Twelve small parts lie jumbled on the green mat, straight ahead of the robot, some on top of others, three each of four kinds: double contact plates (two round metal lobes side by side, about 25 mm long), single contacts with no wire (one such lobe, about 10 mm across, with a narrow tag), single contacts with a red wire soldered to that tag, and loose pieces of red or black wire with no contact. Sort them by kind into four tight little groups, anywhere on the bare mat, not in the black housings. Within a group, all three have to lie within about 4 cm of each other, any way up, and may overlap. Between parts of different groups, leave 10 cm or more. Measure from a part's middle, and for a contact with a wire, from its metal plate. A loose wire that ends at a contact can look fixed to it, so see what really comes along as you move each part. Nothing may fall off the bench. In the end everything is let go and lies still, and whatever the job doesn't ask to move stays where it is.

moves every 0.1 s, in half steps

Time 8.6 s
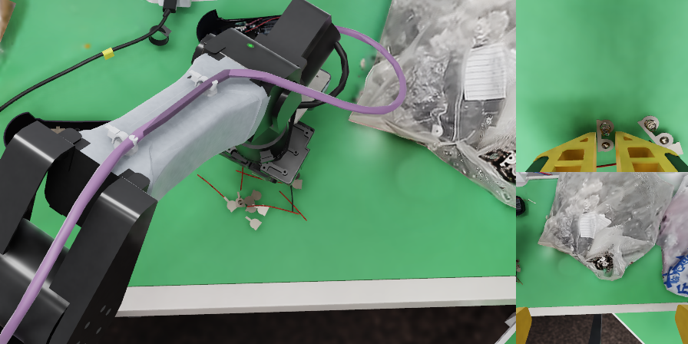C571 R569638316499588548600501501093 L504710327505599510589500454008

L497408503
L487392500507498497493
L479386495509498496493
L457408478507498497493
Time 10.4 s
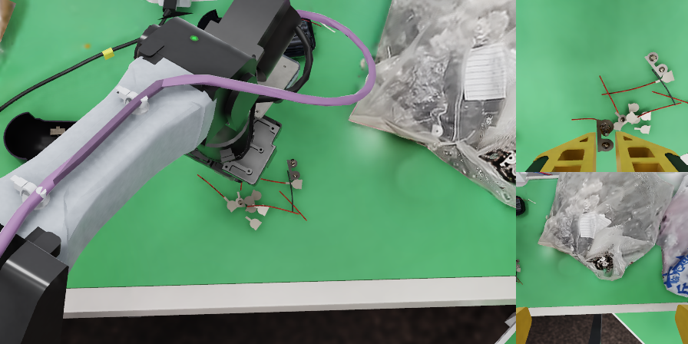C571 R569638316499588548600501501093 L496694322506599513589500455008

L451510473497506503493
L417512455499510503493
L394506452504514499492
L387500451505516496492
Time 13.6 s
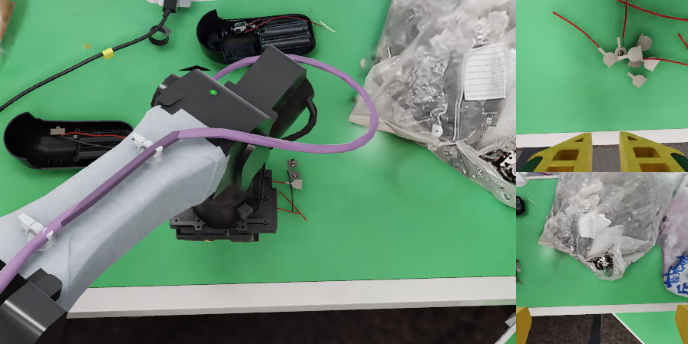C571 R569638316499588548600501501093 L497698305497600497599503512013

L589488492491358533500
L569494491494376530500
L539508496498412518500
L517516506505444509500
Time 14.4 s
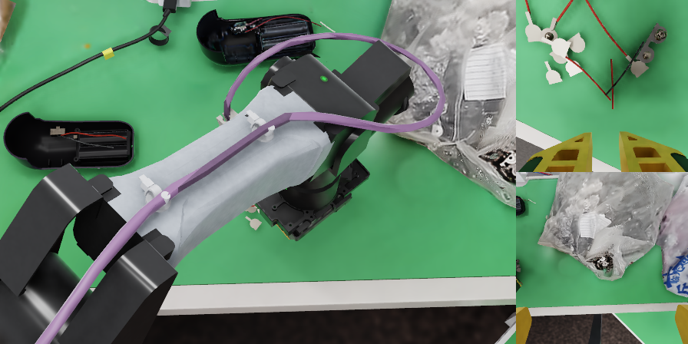C571 R569638316499588548600501501093 L515702311498600498575502566013

L509518514506494500500
L502512506503496503500
L496510500502496506500
L492510497500496506500
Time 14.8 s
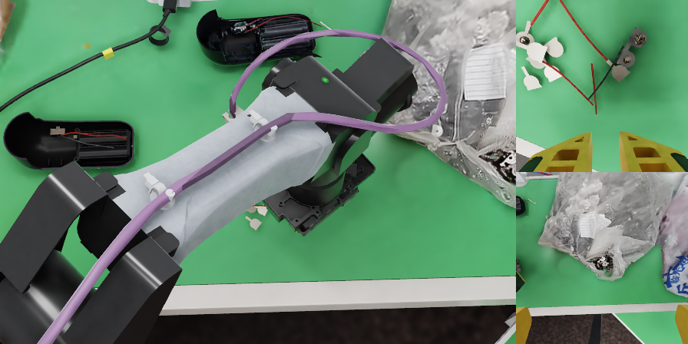C571 R569638316499588548600501501093 L516702313501600501574499567013

L490510495498496507500
L489510493499496509500
L489508493498496507500
L491506493498498507500
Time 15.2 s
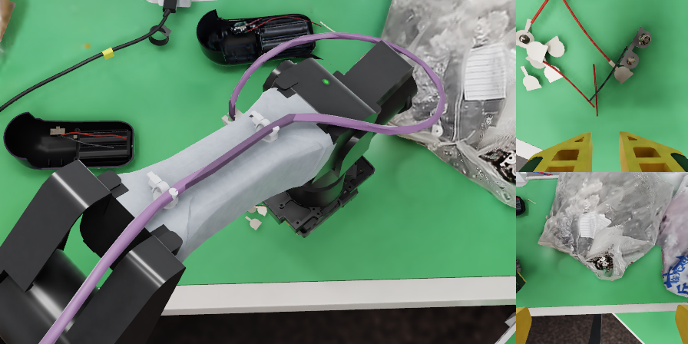C571 R569638316499588548600501501093 L516703312500600500573500568013

L492502495
L492500497
L493500498
L493500498
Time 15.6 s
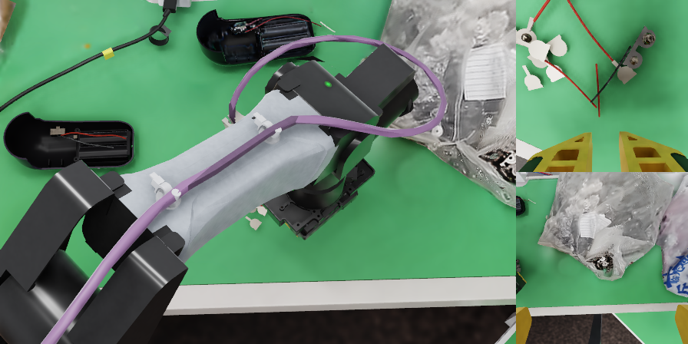C571 R569638316499588548600501501093 L516704312499600501573500568013

L495500498
L497498499
hold
hold
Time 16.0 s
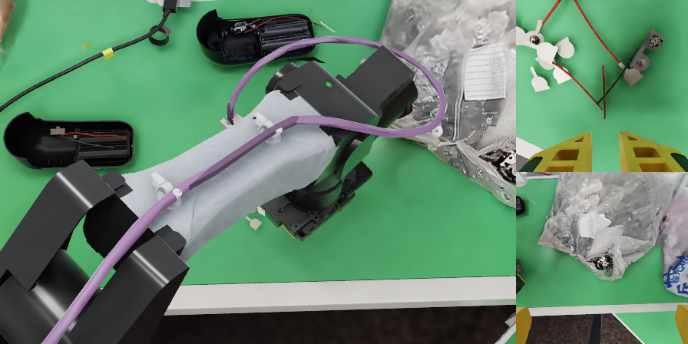C571 R569638316499588548600501501093 L515704312497600500573502568013

hold
L503498503
L503498503
L503498503
L503498503
L503496503
L503498503
L503498503
L503498503
L502502499501500497506
L502508495501500497506
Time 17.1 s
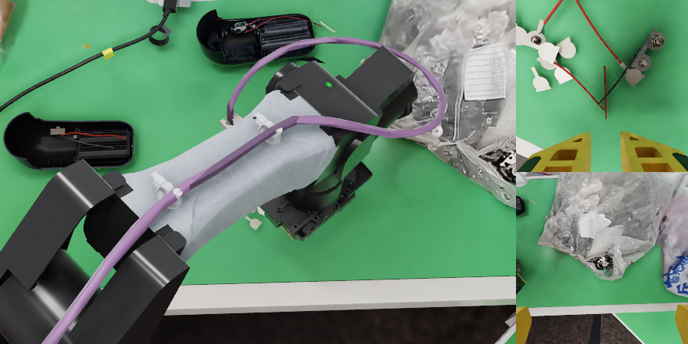C571 R569638316499588548600501501093 L515704312497600500573502568017

L502514495
L500522496
L501530497
L499534498
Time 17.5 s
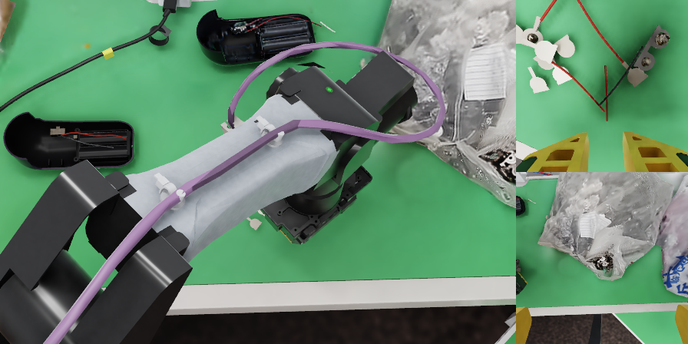C571 R569638316499588548600501501093 L515706311497600500574502568018

L500534500
L499532498
L500524500
L499518498
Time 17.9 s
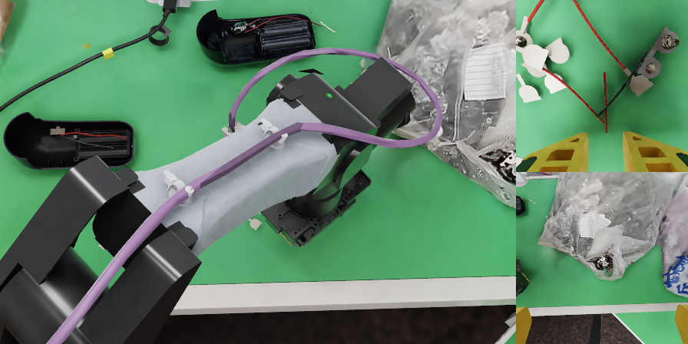C571 R569638316499588548600501501093 L515708311497600500574502568018

L499514498
L499514496
L499514496
L499514496
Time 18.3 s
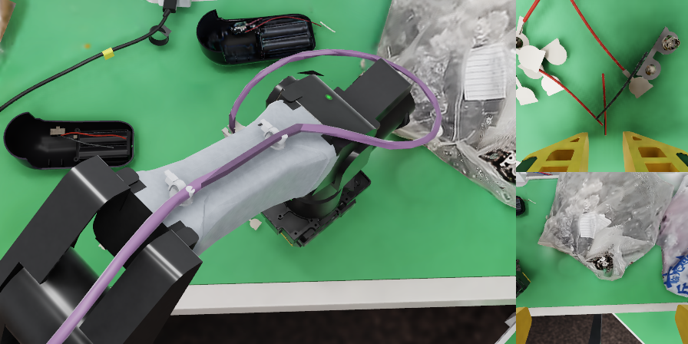C571 R569638316499588548600501501093 L515709311498600500574502568018

L499510496
L500506500
hold
L503502501499498498482
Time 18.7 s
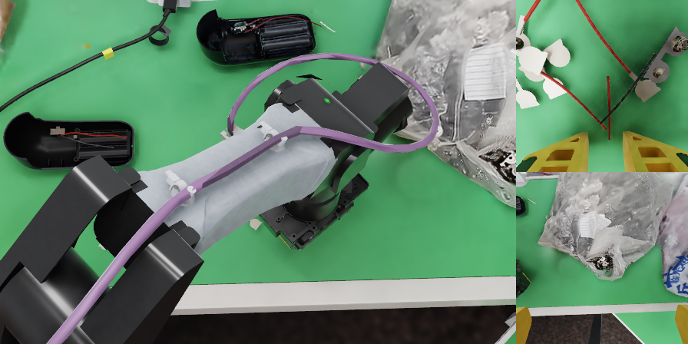C571 R569638316499588548600501501093 L515710311498600500573501568012

L503502501499498498482
L500502500499500498494
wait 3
L499484498
L499466496
L499440498
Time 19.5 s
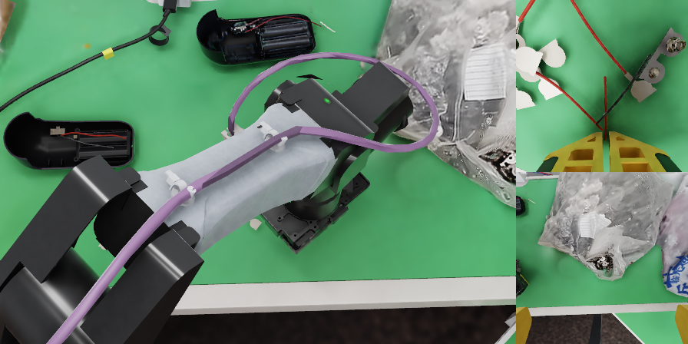C571 R569638316499588548600501501093 L515710311498600501573501568000

L499416498
L503404501
L503402503
L499418498
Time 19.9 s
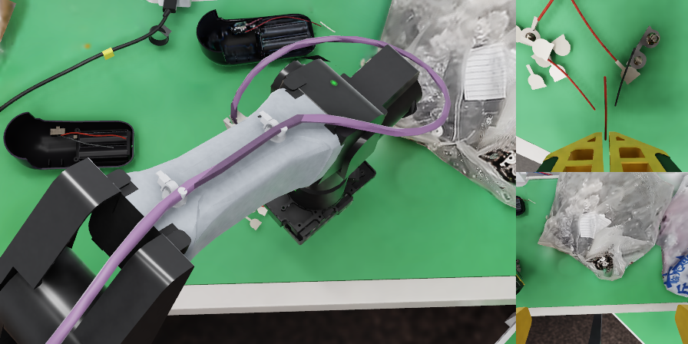C571 R569638316499588548600501501093 L516703312497600500573502568000

L497434497
L496446495
L497450497
L500450500
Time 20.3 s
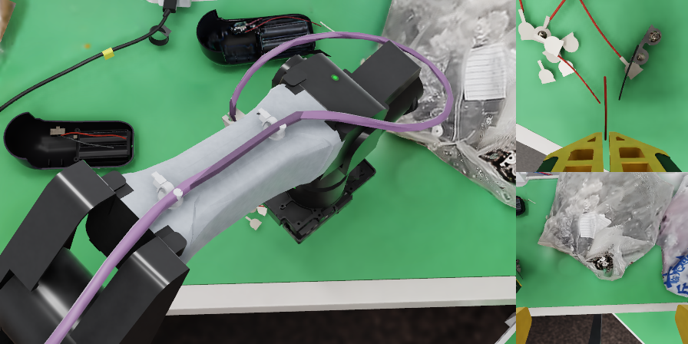C571 R569638316499588548600501501093 L515702311496600498573504568000

L501450502504500494500
L503456503504500494500
L501470502
L497490499
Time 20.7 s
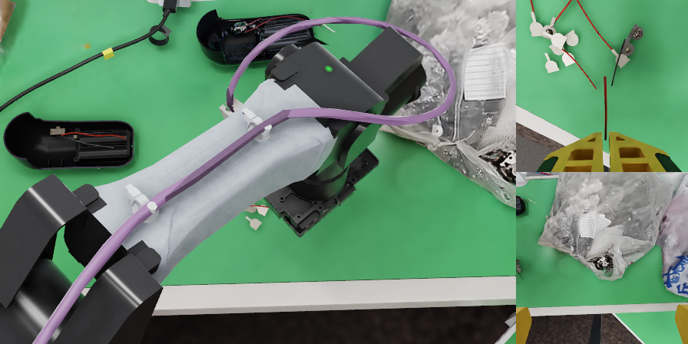C571 R569638316499588548600501501093 L516695312499600501573500568000

L497504499
L500506500
L501506502
L501506502
L501506502
L503506501
L503506501
L503506501
L501506502
L501506502
L501506502
L503504501
L503504501
L503504501
L501504502
L501504502
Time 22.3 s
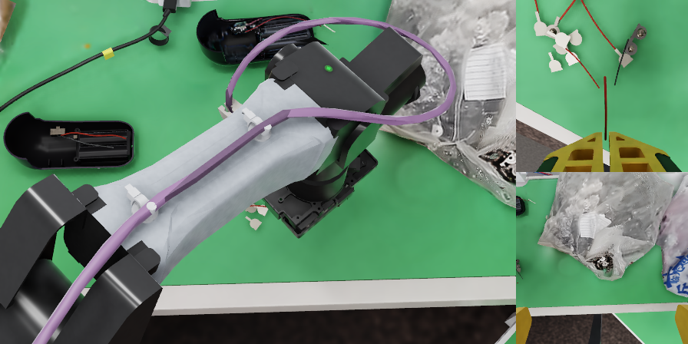C571 R569638316499588548600501501093 L515695311498600501573501568000

hold
hold
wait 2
L516504496500522500500
L531508492500542500500
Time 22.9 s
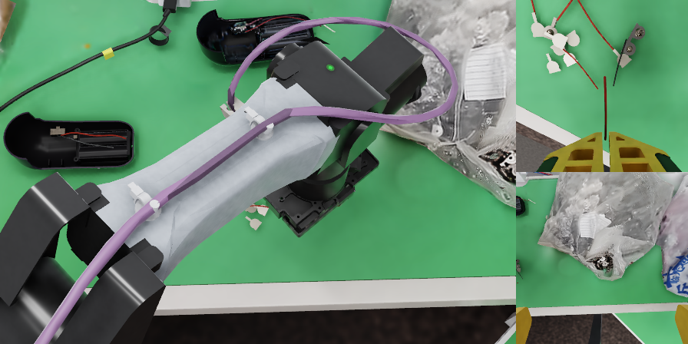C571 R569638316499588548600501501093 L516695312498600501576501566000

L552508485500576500500
L570504476500604500500
L579500470501622502500
L575498467499630503500
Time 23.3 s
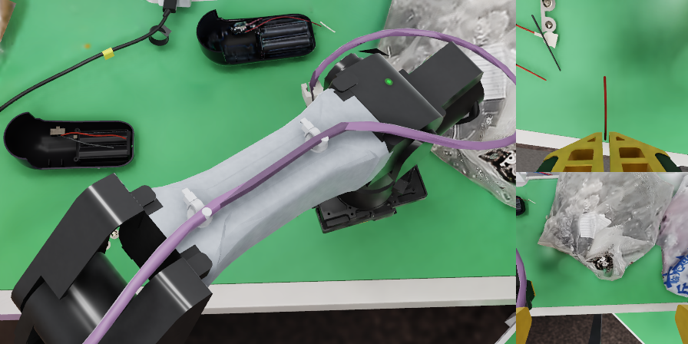C571 R569638316499588548600501501093 L529696310501600503597498524000

L556516468498616505500
L538534471497600508500
L513552478495566508500
L503560484497540508500
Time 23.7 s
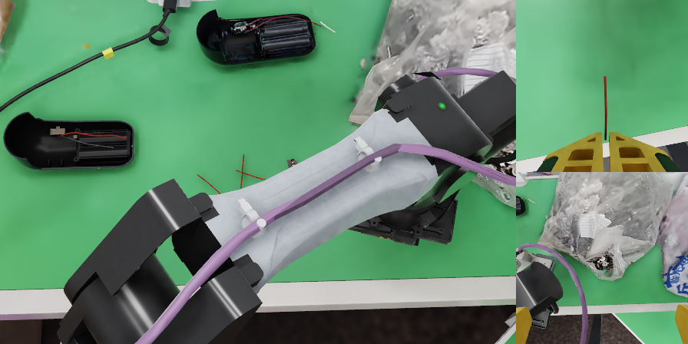C571 R569638316499588548600501501093 L536700306500600502598500482000

L501552491499522503500
L499548492500512500500
L499540492501508502500
L499532492
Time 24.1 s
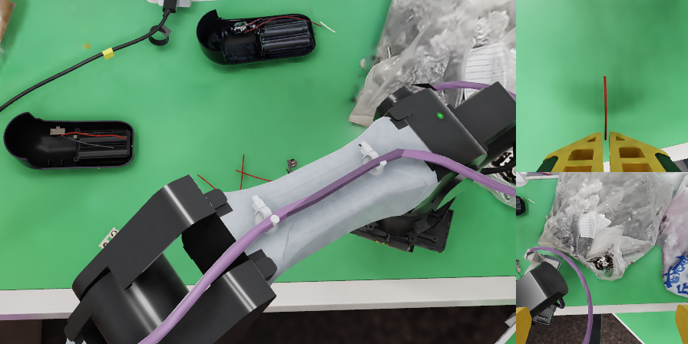C571 R569638316499588548600501501093 L536705306500600502597501475000

L499524492501504502514
L496520491499504503507
L494518489
L493518488
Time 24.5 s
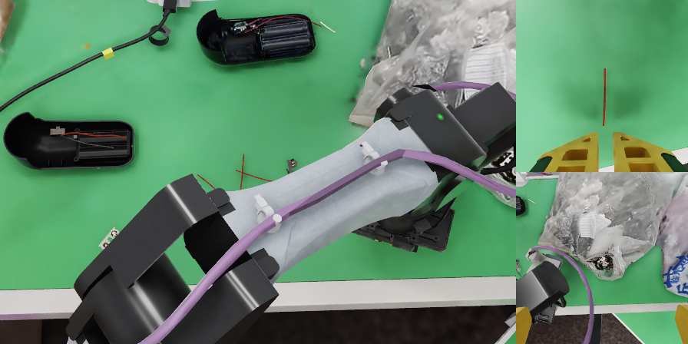C571 R569638316499588548600501501093 L537706306501600502597500474005

L493518488
L494516489
L497510493
L499486498
